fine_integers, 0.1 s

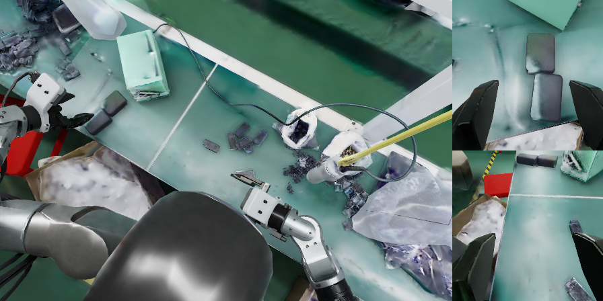R 154 36 101, -7 94 -34, 100 7 0, 62. L 135 421 83, 67 -13 -73, -19 -98 1, 61. Camera 110 13 728, 18 11 -98, 54 -84 0
15418,3558,10109,-13950,-14977,-9847,6160,13473,42116,8333,28452,-2674,11117,6140

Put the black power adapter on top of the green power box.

15418,3552,10098,-13954,-14970,-9836,6220,13164,41579,7074,28303,-3021,11175,6242
